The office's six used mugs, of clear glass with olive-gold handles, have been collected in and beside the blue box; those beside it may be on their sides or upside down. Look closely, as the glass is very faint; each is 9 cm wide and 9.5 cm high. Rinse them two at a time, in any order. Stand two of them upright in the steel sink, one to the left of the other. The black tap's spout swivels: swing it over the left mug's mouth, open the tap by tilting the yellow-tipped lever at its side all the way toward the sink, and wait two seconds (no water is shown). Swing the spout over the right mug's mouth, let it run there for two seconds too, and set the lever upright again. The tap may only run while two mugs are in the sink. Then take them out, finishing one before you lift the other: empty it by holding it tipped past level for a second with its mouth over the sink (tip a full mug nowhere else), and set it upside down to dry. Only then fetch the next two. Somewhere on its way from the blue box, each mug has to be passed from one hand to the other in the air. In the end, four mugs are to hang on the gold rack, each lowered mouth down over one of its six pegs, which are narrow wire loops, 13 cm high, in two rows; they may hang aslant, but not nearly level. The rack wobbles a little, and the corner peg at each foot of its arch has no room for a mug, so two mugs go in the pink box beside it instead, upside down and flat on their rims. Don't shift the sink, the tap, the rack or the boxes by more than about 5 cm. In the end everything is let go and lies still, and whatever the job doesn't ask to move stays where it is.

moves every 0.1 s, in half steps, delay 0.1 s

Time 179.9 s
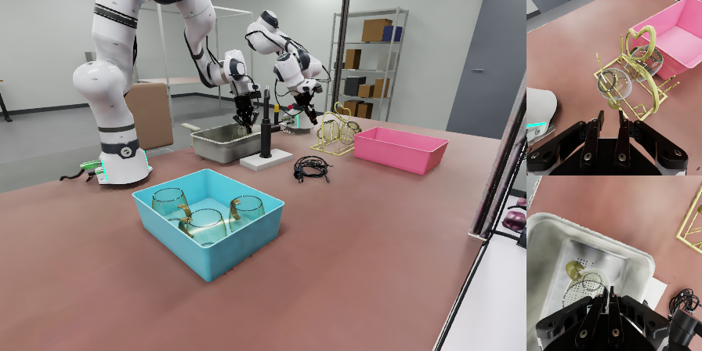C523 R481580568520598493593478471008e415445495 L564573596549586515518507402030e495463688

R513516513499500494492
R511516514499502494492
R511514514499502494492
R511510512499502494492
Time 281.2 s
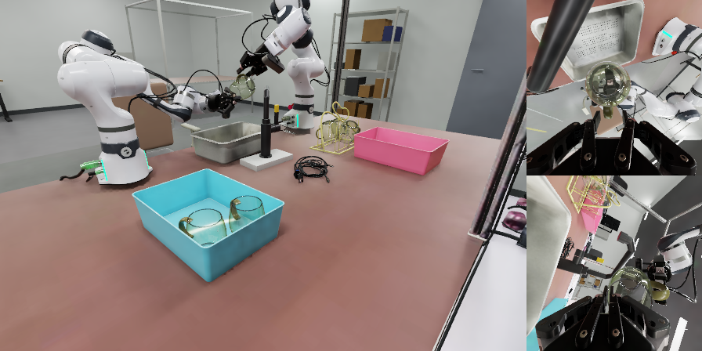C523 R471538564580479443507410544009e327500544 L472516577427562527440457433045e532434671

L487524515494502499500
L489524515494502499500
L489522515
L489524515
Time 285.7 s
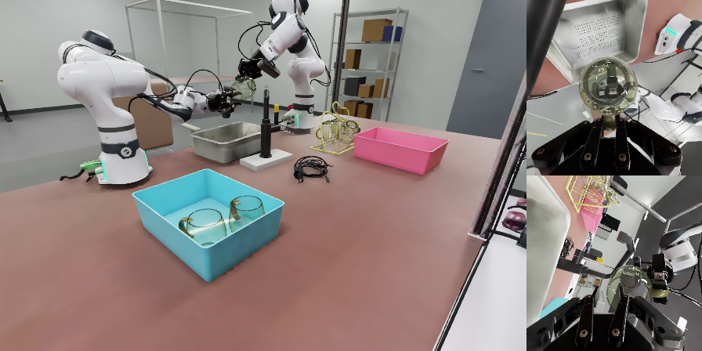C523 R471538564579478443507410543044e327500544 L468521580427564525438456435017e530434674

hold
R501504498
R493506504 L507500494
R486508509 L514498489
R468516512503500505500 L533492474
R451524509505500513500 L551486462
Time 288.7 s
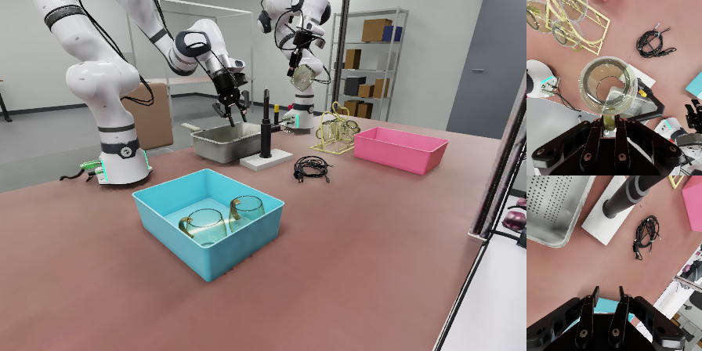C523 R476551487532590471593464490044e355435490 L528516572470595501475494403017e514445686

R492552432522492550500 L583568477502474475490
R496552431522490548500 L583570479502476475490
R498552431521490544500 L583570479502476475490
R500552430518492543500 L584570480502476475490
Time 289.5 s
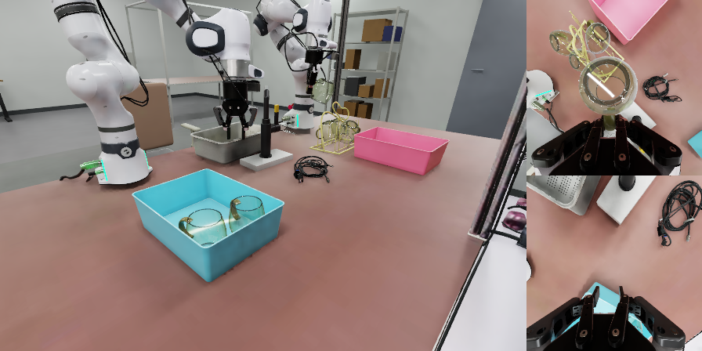C523 R476557458497600491599502487044e375432478 L551535566497600501504501400017e507448674

R505548417513494530500 L578572482504476472490
R506548419513494528500 L578570484504476474490
R506548419510492526500 L578570484502476475490e498500439
R506548419510492524500 L578568484502476475490
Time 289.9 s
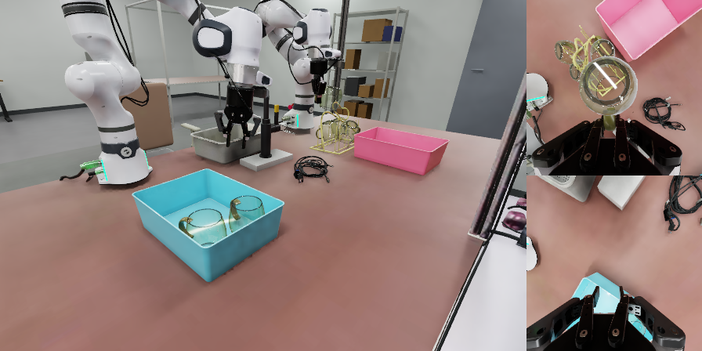C523 R477559443488599496599512487044e385433474 L562545563511599504518502402017e503450666

R506548421509492522500 L574568483503478477490
R506548419509492521500 L568566484503478479490
R506548419508494519500 L554552485502484483490
R506548419508494517500 L540536485501488487490
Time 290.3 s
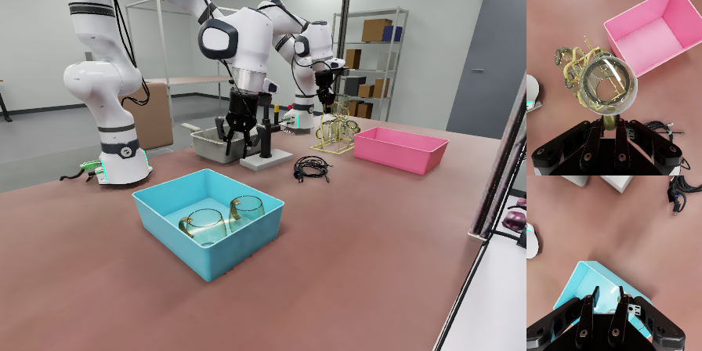C523 R479561431483598498598517488044e393435470 L571554562522597508530501404017e502452658

R506548419508494515500 L521516485501496494490
R506548419507492513500 L511504485
R507548422507492513500 L506498488
R506548431507492513500 L504496489
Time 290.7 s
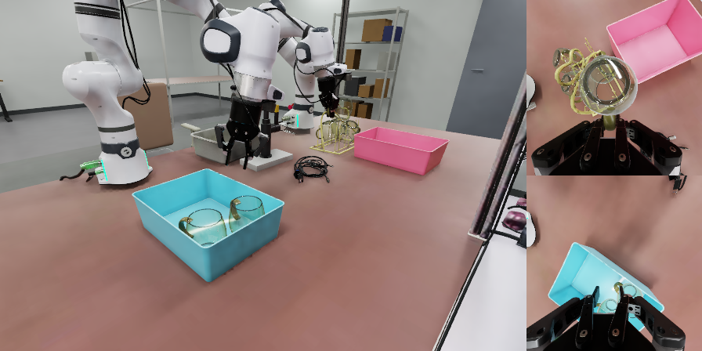C523 R480563414481598499597519488044e401438465 L575557561525596510534501406017e501453653

R504546448507494511500 L502498491
R503544460507494511500 L502498491
R501542471507494511500 L503500493
R501540477506492509500 L501500496
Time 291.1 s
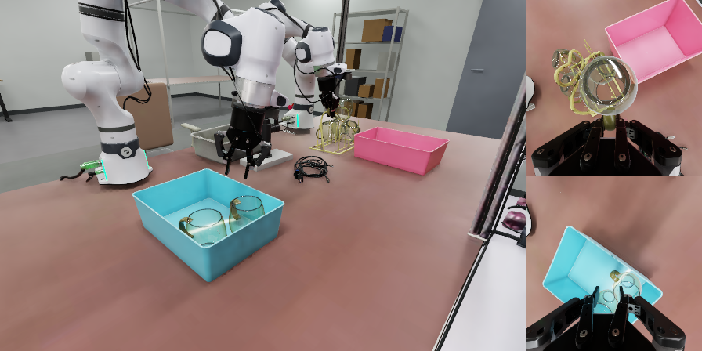C523 R481564405480598499597520488044e406440461 L575557561526596510533500406017e501453653

R500540482506492509500 L497502497
R497540488506494509500 L498504499
R496540493506494509500 L496504499
R497540495506494509500 L498502500
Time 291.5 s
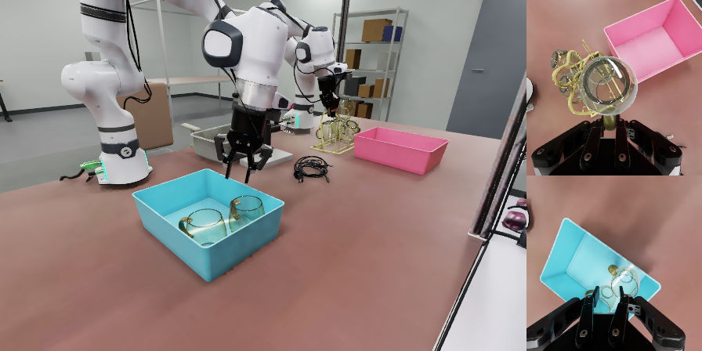C523 R482564401480598499597520488044e407441460 L575557560526596509533500406017e502453653

R497540495506492509500
R496540493507492511500
R495540497507494511500
R494540501507494511500
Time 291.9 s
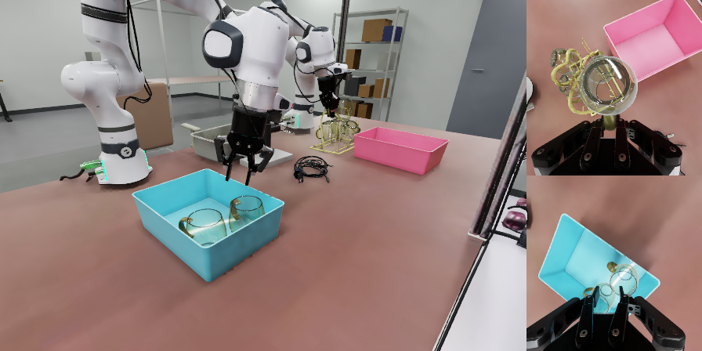C523 R482565398480598499597520488044e408442459 L575557560525596509533501405017e503452653

R494540508506494509500
R494540510506492509500
R493538512506492509500
R493538512506494509500
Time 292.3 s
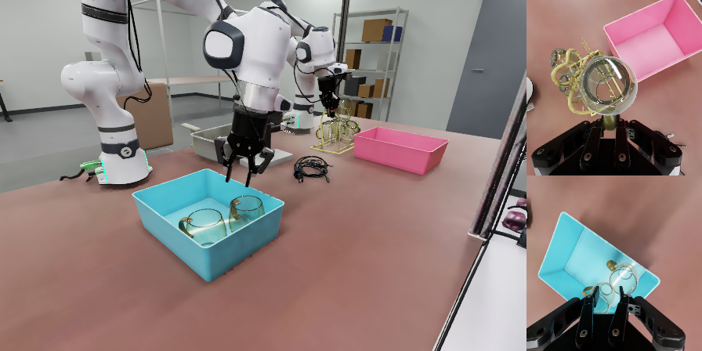C523 R482565397479598499597521489044e410443458 L575557560525596509533501405017e503452653

R496534511506494507500
R500524508505496505500
R503512505
hold
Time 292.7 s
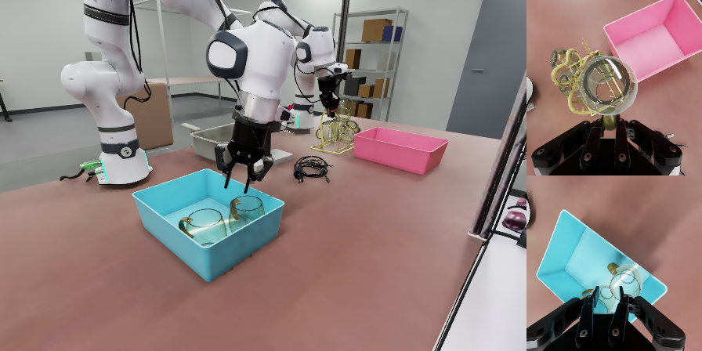C523 R481570399476597501597524492044e412445457 L575557560525596509533501405017e503452653

R500494500
R498492500
R496494501
R497496503
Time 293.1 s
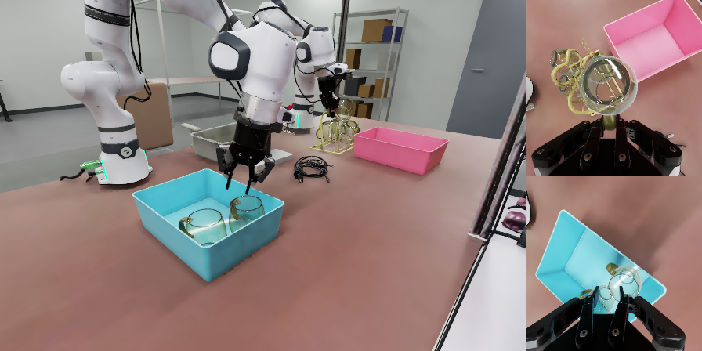C523 R482570398475597501597525492044e413445457 L575557560525596509533501405017e503452653

R497496503
R497496505
R497496505
R497496503
R495496503
R495496503
R495498503
R495500503
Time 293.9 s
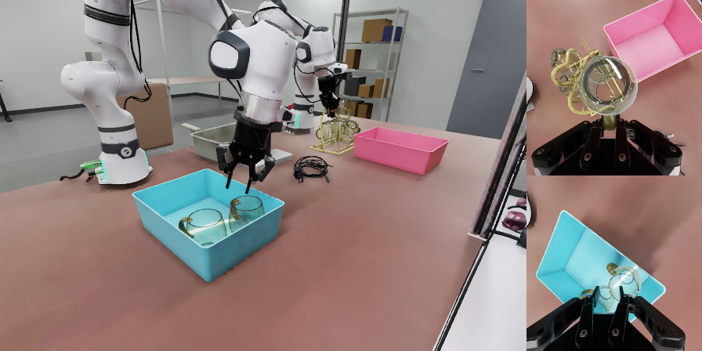C523 R482570398476597501597525492044e412445457 L575557560525596509533501405017e503452653

R495502503
R496502501
hold
hold
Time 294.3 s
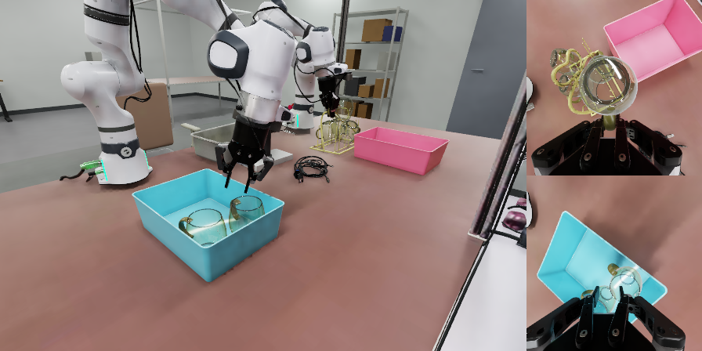C523 R481570399475597502597525492044e412445457 L575557560525596509533501405017e503452653

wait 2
L498508499500500498490
L495516497497502497490
L491542490497504497490
L487566487497504495490
L484586483
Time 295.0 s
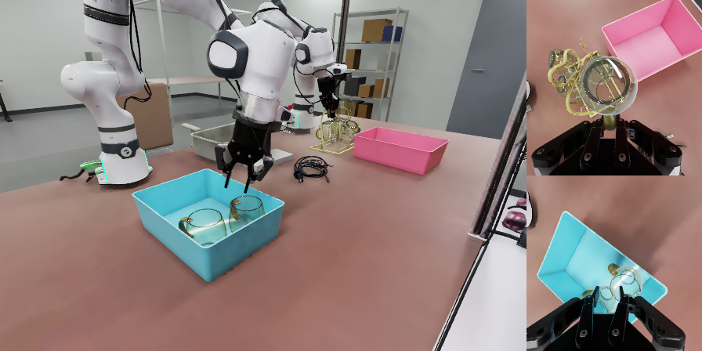C523 R481570399475597502597525492044e412445457 L575559559528596508531499405017e502453652

L483598481
L485598481
L487594480497498507490
R499506496 L486586485496498507490
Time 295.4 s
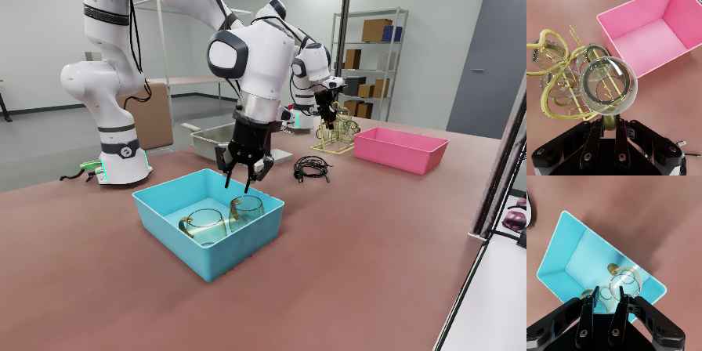C523 R482570399476597501597524492044e412445457 L575572558531595509530499405017e501456646

R499512494 L482580486496498507490
R495526487 L478564487496500507490
R492540481 L478554487496500507490
R490552482 L480536484494502508490
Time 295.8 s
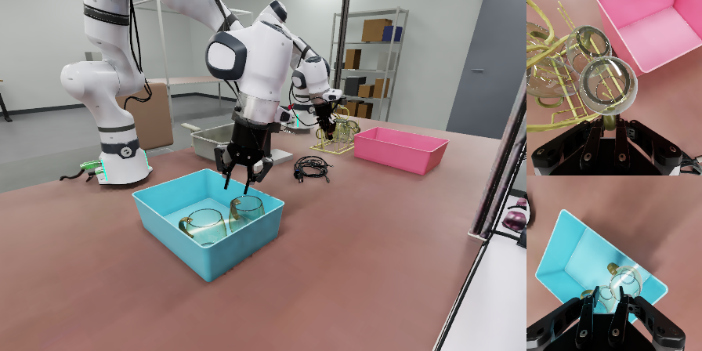C523 R481571398476597501597524491044e412445456 L575585560531595510532500405017e502458639

R491560486 L481524482494502508490
R494560491 L481514480494502508490
R499556494 L481508482496502507490
R501548494 L479508482496502507490
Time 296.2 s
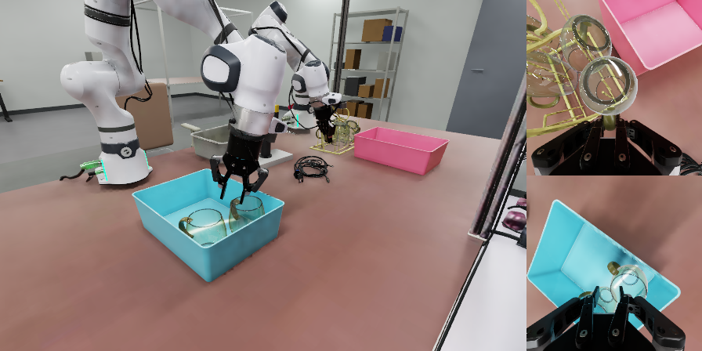C523 R479577397477597501597523491044e413446455 L575587560531595509532499405017e502459637

R501542494 L479508482496502507490
R501534494 L479508482496502507528
R501528496 L482508484495502505529
R503522495 L485506487497502505528
